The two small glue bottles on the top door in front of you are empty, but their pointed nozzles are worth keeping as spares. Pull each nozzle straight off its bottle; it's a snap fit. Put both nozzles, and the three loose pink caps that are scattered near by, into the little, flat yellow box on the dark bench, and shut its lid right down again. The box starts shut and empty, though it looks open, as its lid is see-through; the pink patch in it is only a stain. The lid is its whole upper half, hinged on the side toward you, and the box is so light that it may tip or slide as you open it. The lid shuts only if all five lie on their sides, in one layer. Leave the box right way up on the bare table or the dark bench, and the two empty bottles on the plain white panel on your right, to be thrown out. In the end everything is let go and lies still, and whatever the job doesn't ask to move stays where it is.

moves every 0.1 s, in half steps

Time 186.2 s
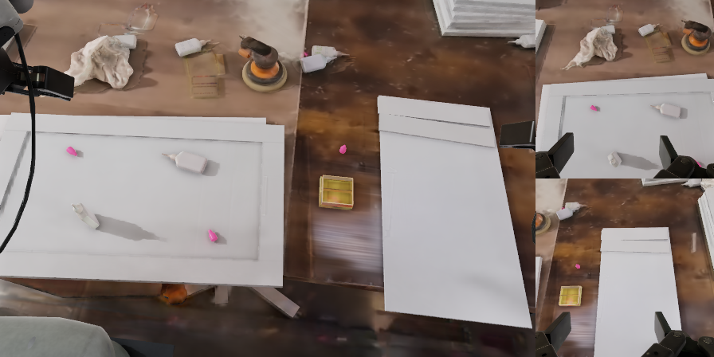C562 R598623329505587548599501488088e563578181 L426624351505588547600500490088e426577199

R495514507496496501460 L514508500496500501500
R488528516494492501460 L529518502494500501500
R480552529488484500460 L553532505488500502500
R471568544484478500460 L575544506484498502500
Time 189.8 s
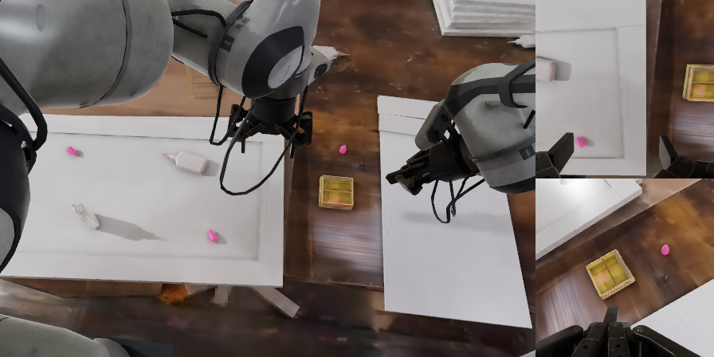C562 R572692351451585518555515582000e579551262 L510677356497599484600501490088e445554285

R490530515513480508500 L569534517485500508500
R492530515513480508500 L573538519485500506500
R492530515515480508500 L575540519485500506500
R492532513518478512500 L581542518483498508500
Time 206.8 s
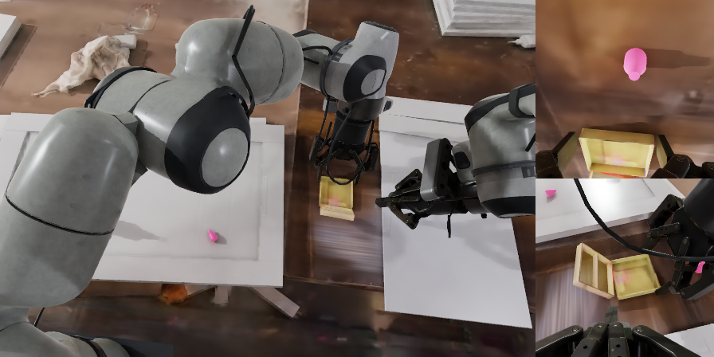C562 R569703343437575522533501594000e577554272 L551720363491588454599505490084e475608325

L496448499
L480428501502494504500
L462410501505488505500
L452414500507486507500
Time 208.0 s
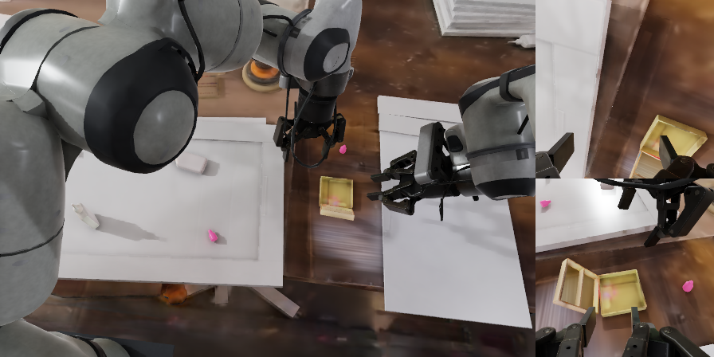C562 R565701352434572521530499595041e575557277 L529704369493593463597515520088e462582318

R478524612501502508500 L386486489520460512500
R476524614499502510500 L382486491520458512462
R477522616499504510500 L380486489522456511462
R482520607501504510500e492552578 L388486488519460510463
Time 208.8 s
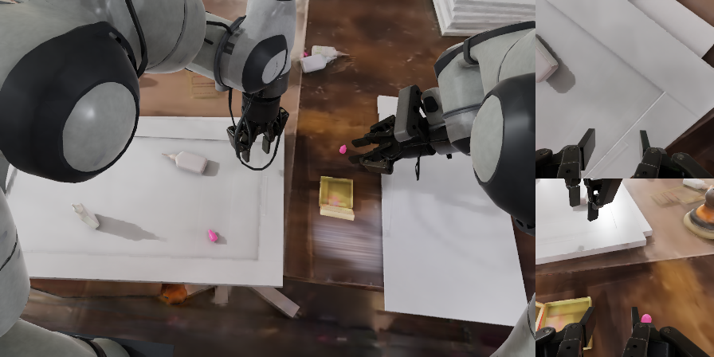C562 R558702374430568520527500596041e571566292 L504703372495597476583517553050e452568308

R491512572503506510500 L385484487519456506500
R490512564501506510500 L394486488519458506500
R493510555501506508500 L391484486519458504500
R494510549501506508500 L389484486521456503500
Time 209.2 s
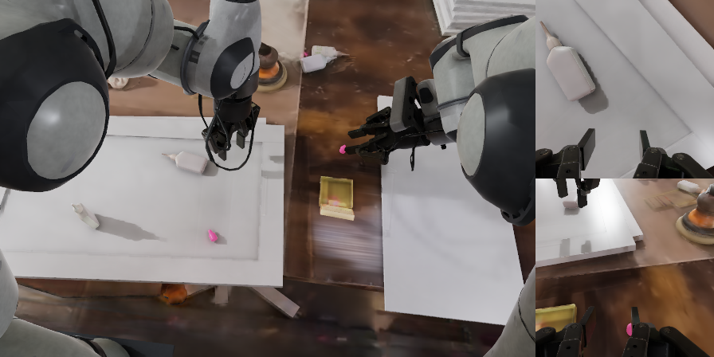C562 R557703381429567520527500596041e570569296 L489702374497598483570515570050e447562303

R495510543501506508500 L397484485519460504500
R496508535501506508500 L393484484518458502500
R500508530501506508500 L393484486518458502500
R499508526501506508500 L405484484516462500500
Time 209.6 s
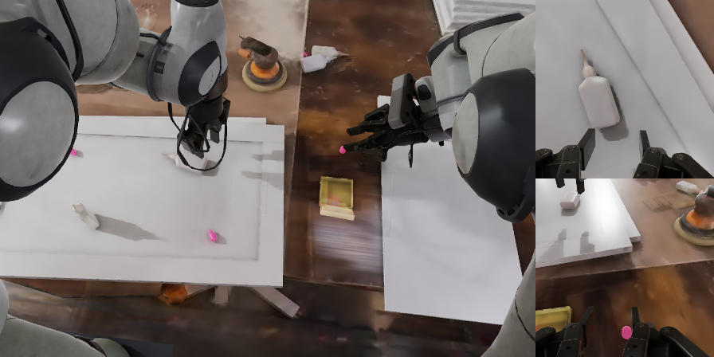C562 R556703382429567520527500596041e570570297 L477702375498599488558511581050e443559299

R499508526501506508500 L413484483516464500500
R499508526501506508500 L425486481514468500500
R501508522501504506500 L435486480514470498500
R502508514 L449488478512476498500
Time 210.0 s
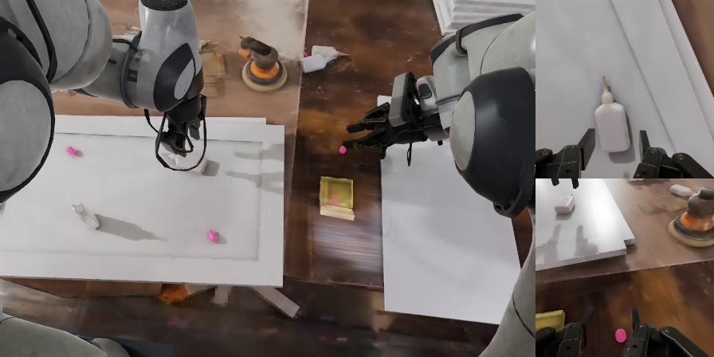C562 R556704385427565522529500596041e570571299 L466701377499600494545506589050e440557295

R501504508 L455488478510480499500
L461488479510482499500
R498496500 L463488479508482499500
R498494498 L463490481508482499500
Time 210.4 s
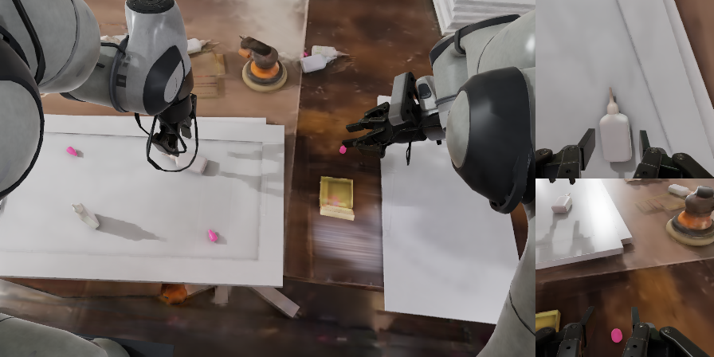C562 R556705386427564522529501596041e571573300 L462701377500600496540504591050e439556294

R499496496 L467490480508484499500
R499496496 L467490480508484499500
R499496496 L467490478508484499500
R499496496 L469490478508486499500
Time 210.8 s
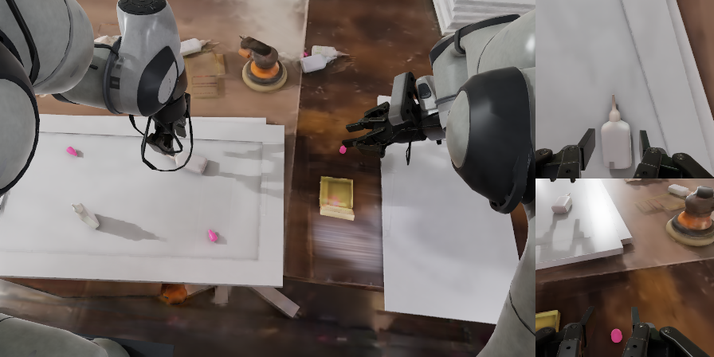C562 R556705386427564522529501596041e571573300 L459701377500600497537503593050e438556293

R499496496 L475488477508488499500
R499496496 L479488477506490499500
R499496496 L483488478506492499500
R499496496 L485490478506492499500
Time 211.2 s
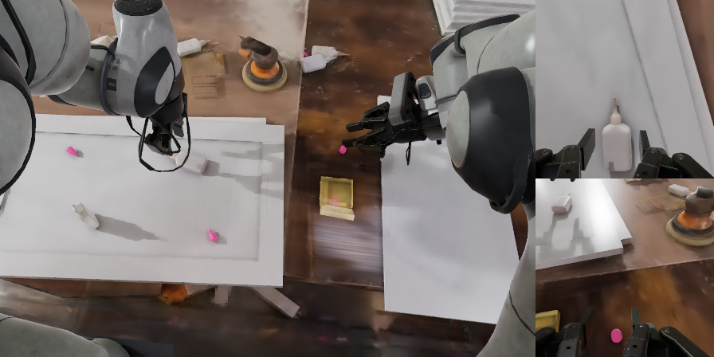C562 R556705386427564522529501596041e571573300 L458700377500600498536502593050e438556293

R499496496 L485490478506492499500
R499496496 L485492476504494499500
R499498496 L487496477
R499498494 L494500483
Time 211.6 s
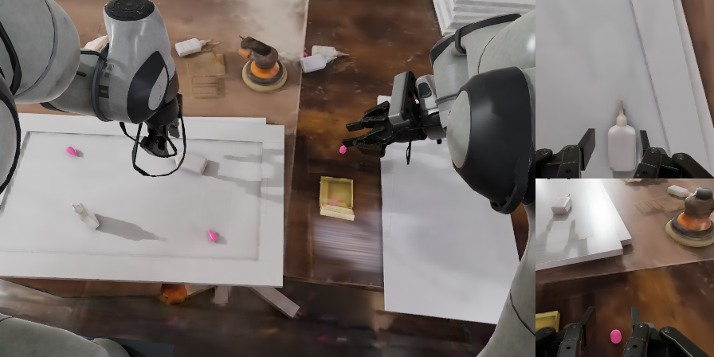C562 R556704386427564522529500596041e571572300 L457699376500600500533500594050e437554290

R499500494 L499502490
R499500494 L502504498
L502504504
L505504505
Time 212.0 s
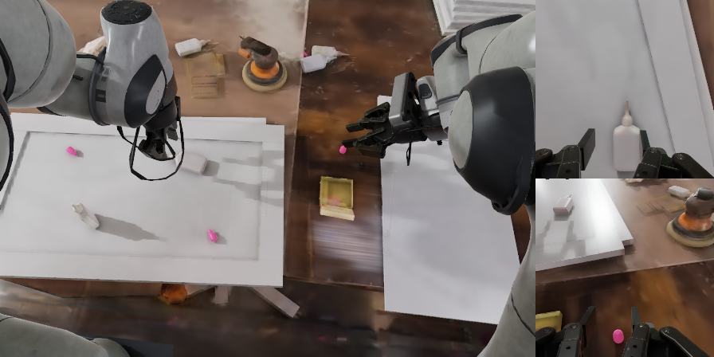C562 R556704386426564522529501596041e571572299 L456699374500600501533499595050e437554288

L505504505
L505504505
L505504505
L505504505
L503504506
L503504506
R501518504500500498493 L502518512500498500484
R499532506500500498493 L498534516500496500484
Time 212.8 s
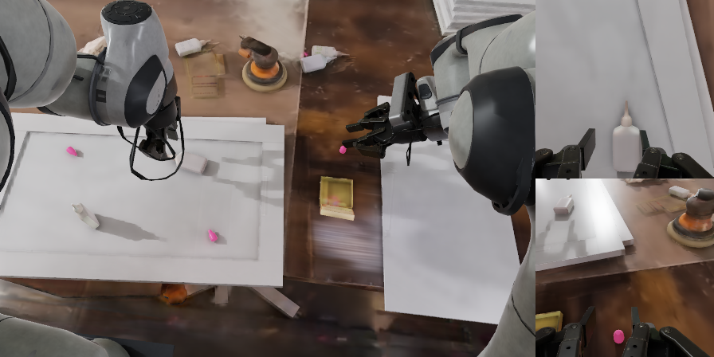C562 R556704385426564522529500596038e571572299 L456699374500600501532499595042e437554289

R497552506500502498493 L494552519498494500485
R497570508 L492566519498494500500
R499574508 L492562517
R499570510 L492554515
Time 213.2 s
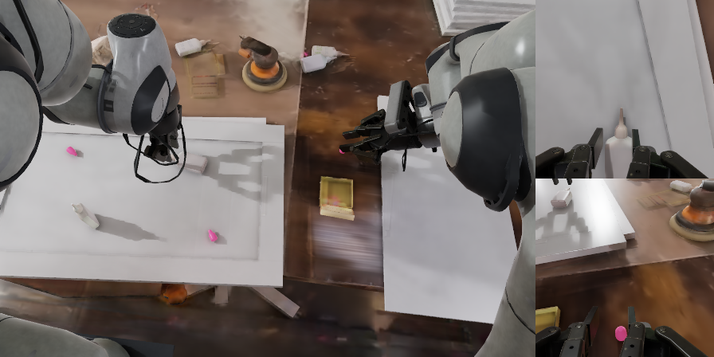C562 R555709385427564523530500596034e570574301 L456706375500600501531499595034e438557295

R502558516 L493538511
R503546520 L493526509
R505538524 L493518507
R505534524 L493514507
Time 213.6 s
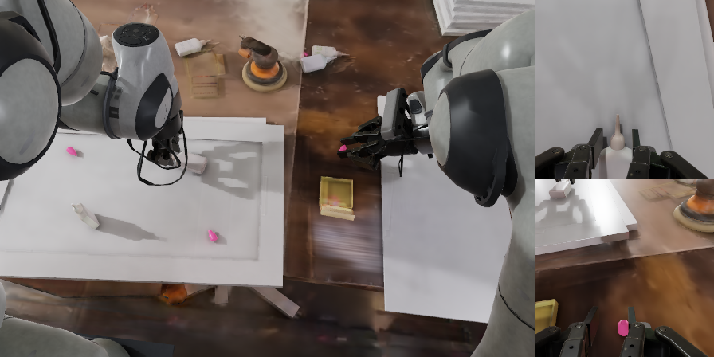C562 R555714384427565522529500596034e569577304 L456712376500600500530500595034e439559300

R505530522 L493510505
R505526522 L493506505
R505524520 L493504505
R505522522 L493502505
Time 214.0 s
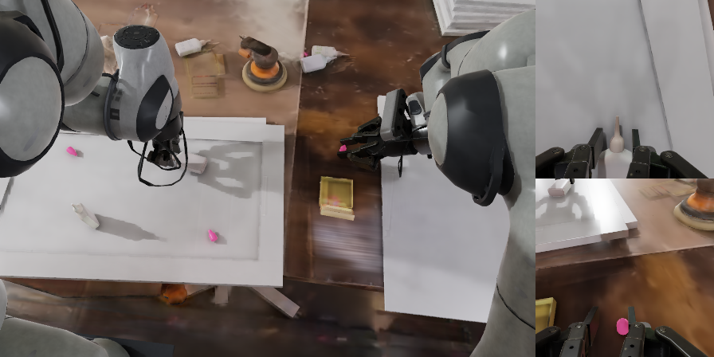C562 R555715384427565522529500596034e569578305 L456713376500600500530500595034e439560301

R505522522 L493500505
R505522520 L495500505
R504520518 L496502502
R504516512
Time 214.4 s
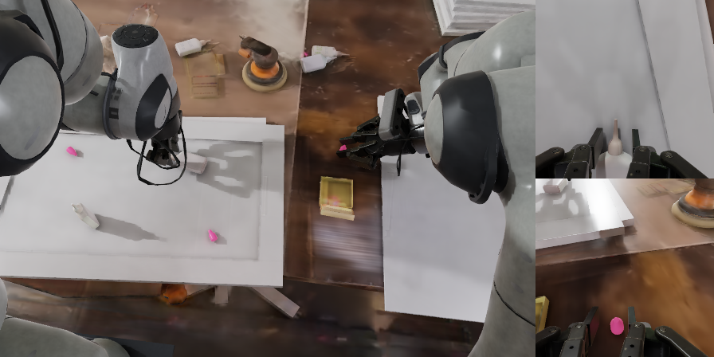C562 R555717386427565522530500595034e569579306 L455713377500600500530500596034e439560301

R503508508500500502466 L500502500500500500466
R502500504500500502466 L500500500500500500466
R500494500500500502466 L500500500500500500467
R498492496500498500483 L500498500500500500485
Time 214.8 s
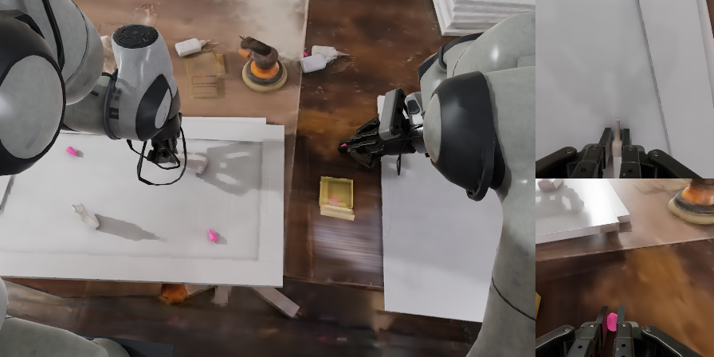C562 R556718387427565523530500595013e570581307 L455713377500600500530500596016e439560301

R495494495500498500486 L500498500500500500485
R495494495500498500486 L500498500500500500485
R497494494500498500486
R497494494
R497494494
R497494494
R497494494
R497478494 L500486498
R499462494 L500472498
R498444488490504497490 L509444493500498498490
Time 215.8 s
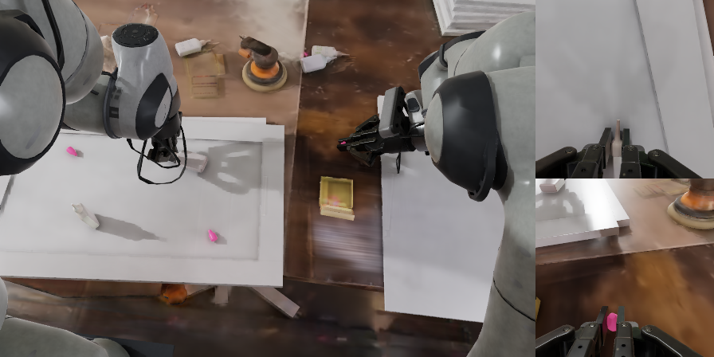C562 R555717388427564523530499596013e570581307 L455713377500600500529499596016e439560301

R497430478479508495490 L516420486500496498490
R496436468468512490490 L538412469499490494490
R494448467464516488490 L561414454499486492490
R496466466466516486490 L569430443499484490490
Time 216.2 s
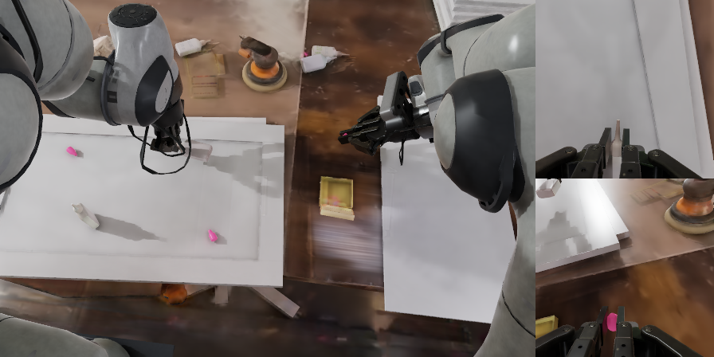C562 R554708387428567520533508594013e569574301 L459704378502600501526498597016e438557295

R498482466466516484490 L578446431497484490490
R502492466465518482490 L579456425497482490490
R504496467465518482490e490476473 L575460426497482490490
R504496467465520480490e490476471 L575460426497480490490
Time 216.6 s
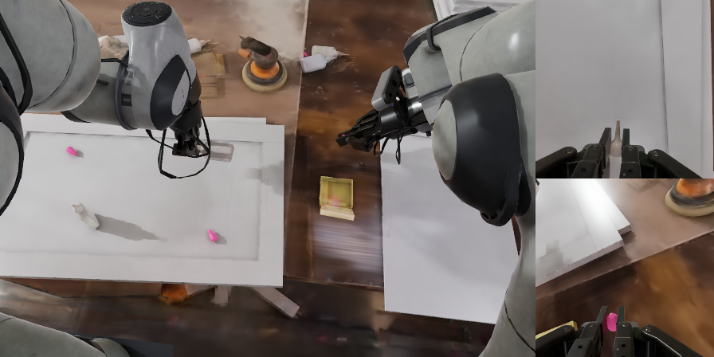C562 R553705384434574513541521589013e566571298 L471697372508600501517498599016e439554288

R502494469463522481490 L575458426497480490490
R501492474470520484490 L558464434497484492490
R498494472467522482490 L554464437497486492490
R502496469465524478490 L552466437497486492490
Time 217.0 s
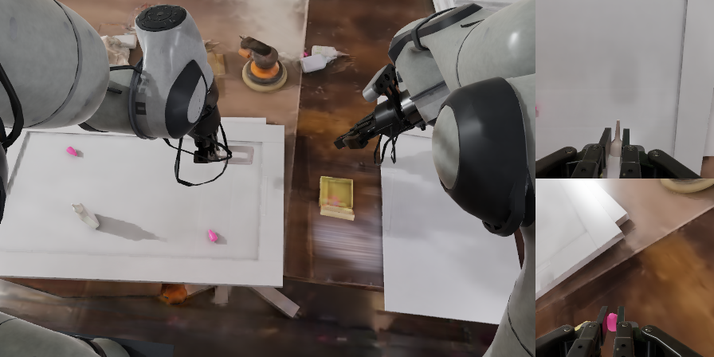C562 R551704380440580505552533579013e564569295 L483693365514599501507498600016e439552282

R504498467460528475490 L549468441497486492490
R502498467460530473490 L547470442497488494490
R500500470462530471490 L534474449498490496490
R500500470462530469490 L522478455498492496490
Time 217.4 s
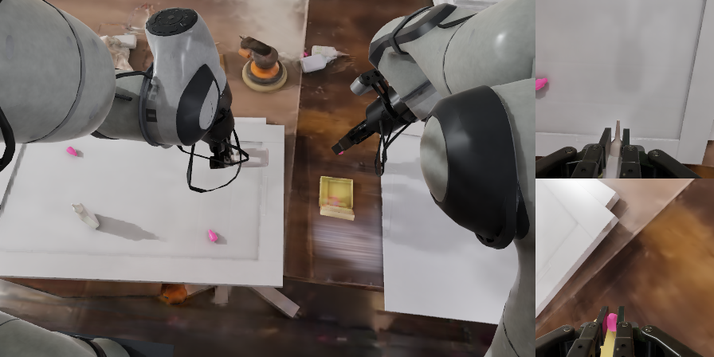C562 R550704377448585497564541565013e561568293 L489690362517599501501499600016e440551278

R502500471464532468490 L511484462
R503500473466532468490 L502488467
R503500475466532468490 L500490470
R503498475466532468490 L498490472
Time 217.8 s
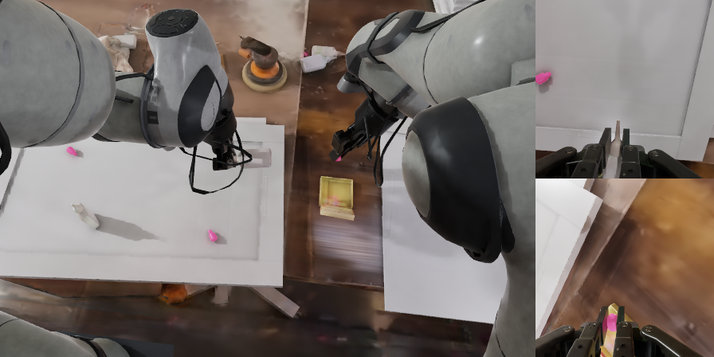C562 R549705372459591488578542546013e557567291 L491689360518598501499499600016e439551277

R501498478468534468490 L498490472
R502498482467534466490 L498490472
R502500484469532464490 L499490476
R504502483469532462490 L500490482
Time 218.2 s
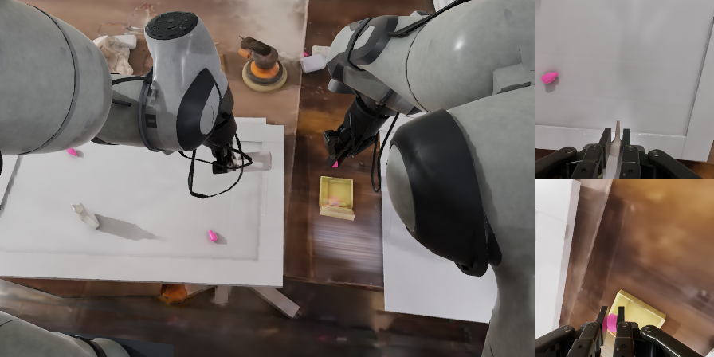C562 R546704367470593477591535523013e553567289 L491689358518598500499500600016e439550275

R504506487469532462490 L501494490
R506512487471532459490
R509516491473530459490
R511520493474528457490e460534521 L501504504
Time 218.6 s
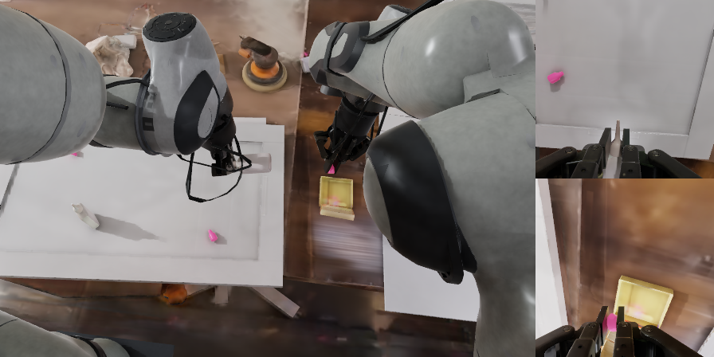C562 R545704362480592467597522503013e548569289 L491688356518598501499499600016e438550273

R512522496479524460490e463536523 L501504506
R512524498481522464490 L501504506
R510526503486516470490 L501504506
R513528504489512475490 L501504506
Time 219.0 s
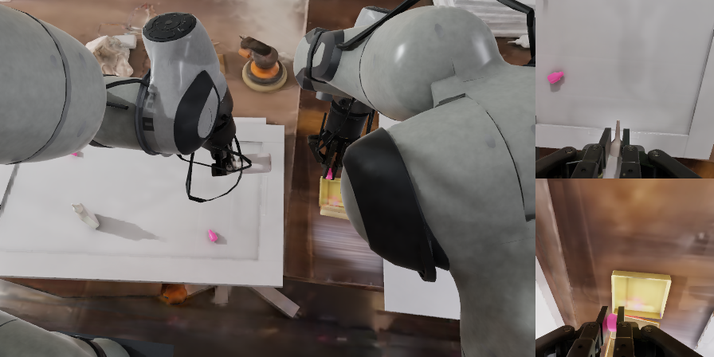C562 R544707360488591461599510491013e545572291 L491688356518598501499499600016e438550273

R513528506491508477490 L501504506
R513522508493506481490 L501504506
R513520510496504484490 L501504506
R511520511496502486490 L501504506
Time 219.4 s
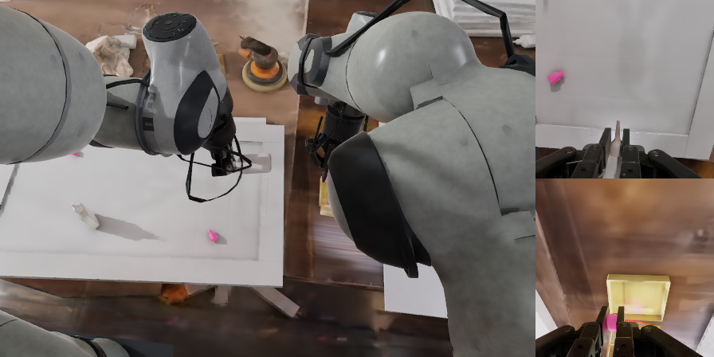C562 R544710360490591459599505488013e543574293 L491688356518598501499500600016e438550273

R511516511496500488490 L501504506
R509514511497500490490 L503502506
R507510511499500490490 L503500506
R507508511499500490490 L501498506
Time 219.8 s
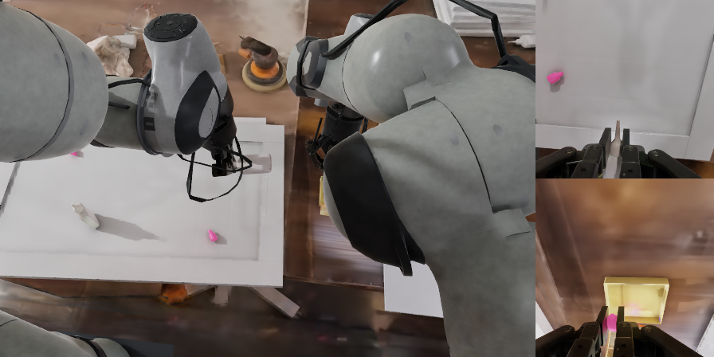C562 R545711360491590458599504488013e542575293 L491688357518598500499500600016e438550273

R507506511499502490490 L501498504
R507506511499502490490
R507506509499500492490
R505504505499500494490
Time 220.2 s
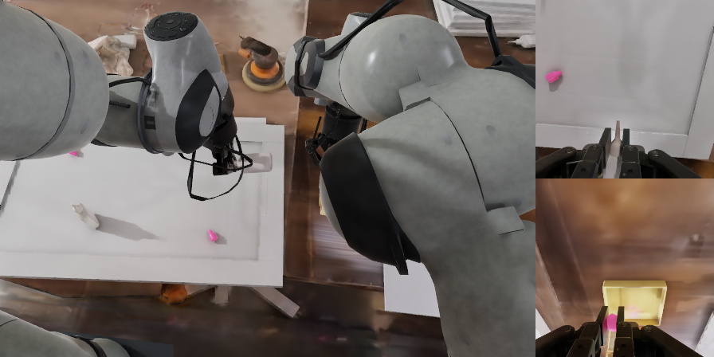C562 R545711361493591458599502487013e542576294 L491688357518598500499500600016e438550274

R504504501
hold
hold
R502496500
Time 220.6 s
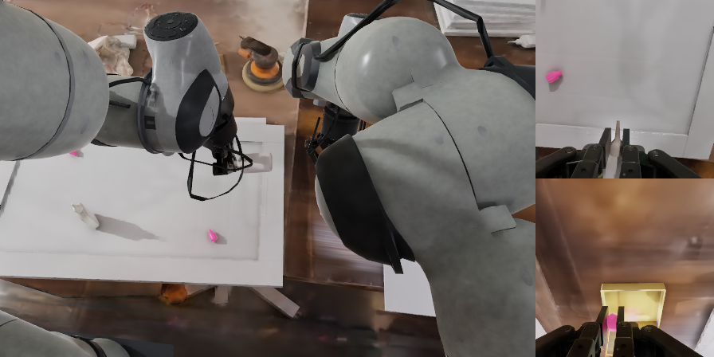C562 R546712361495591458599500487013e541577294 L491688357518598500499500600016e438550274

R500496500
R500496500
R500496500
R502496498
R502496498
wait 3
R498498498
R500504498
R500512498500498502490
R502516498
R502520498
R502520498
R502520498
R502520498
R502518498
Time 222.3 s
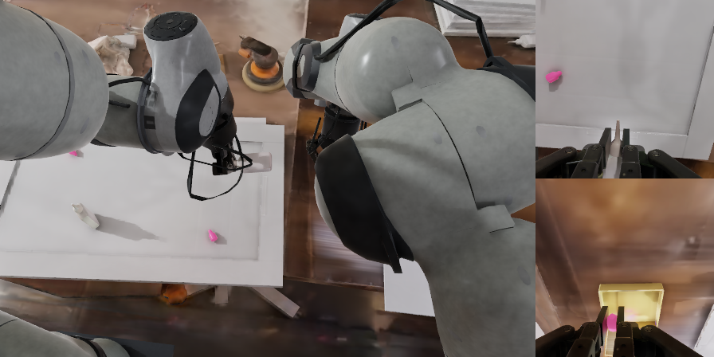C562 R546713361495590457599499487013e541577295 L491688357518598500499500600016e438550274

R502518500
R500514502
R499508504502500502514
R497504504502500502510
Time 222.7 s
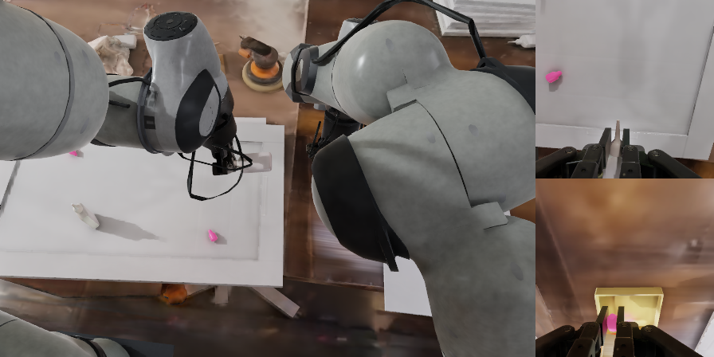C562 R547715360496590457599499489013e540578295 L491688357518598500499500600016e438550274

R497500504500500502510
R496498502
R496498502
R496498502
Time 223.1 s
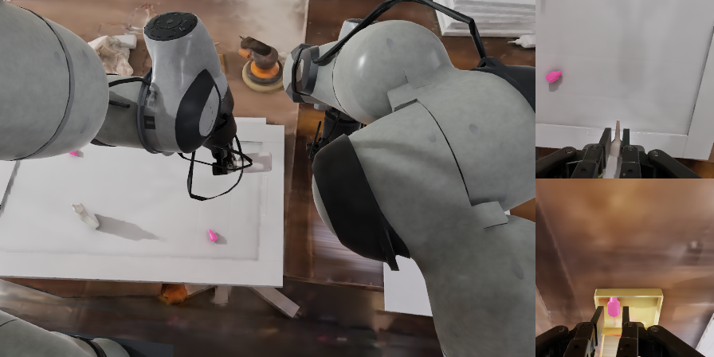C562 R547715361496590457599499489023e540578296 L491688357518598500499500600016e438550274

R494498503
R494498503
R496498502
R496496502
R498496502
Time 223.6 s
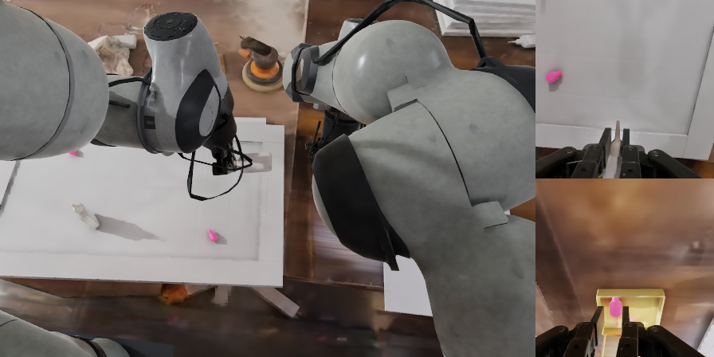C562 R546715361496590458599500489023e540578296 L491688357518598500499500600016e438550274

hold
R500482500
R500468498
R503444496502512500500
